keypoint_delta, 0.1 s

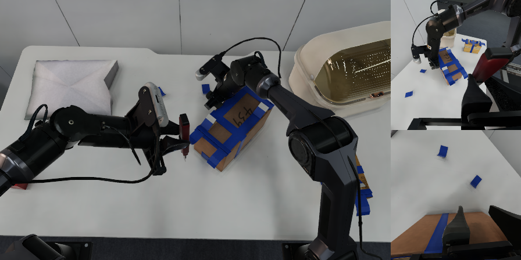R 85 735 475, -21 94 27, 69 -5 72, 61. L -22 530 238, 81 56 20, 29 -8 -95, 28. Camera 845, 1 90 43, 100 -2 0

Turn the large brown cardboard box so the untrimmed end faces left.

R537506477511504504529511469 L500500500492502527508497473
